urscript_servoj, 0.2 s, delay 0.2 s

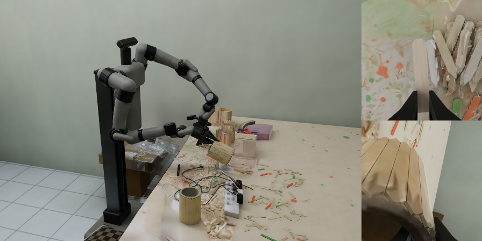R joints 16 14 -11 -127 -94 3 -38, 556 -132 172, 93 7 -36, 34 15 93, 16. L joints -66 20 -83 -62 -61 -69 -33, 391 118 79, -20 9 -98, 39 92 0, 9. Camera 909 -1657 857, -32 88 -34, 94 34 0
servoj([0.2839, 0.2368, -0.1965, -2.2090, -1.6380, 0.0597, -0.6554]) # right
rq_move(211) # right
servoj([-1.1582, 0.3517, -1.4420, -1.0826, -1.0705, -1.2032, -0.5834]) # left
rq_move(230) # left

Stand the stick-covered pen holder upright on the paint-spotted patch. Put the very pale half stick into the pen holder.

servoj([0.2868, 0.2539, -0.2137, -2.2531, -1.6452, 0.0531, -0.7427]) # right
rq_move(255) # right
servoj([-1.1794, 0.3914, -1.4466, -1.1232, -1.0620, -1.2021, -0.5810]) # left
rq_move(248) # left
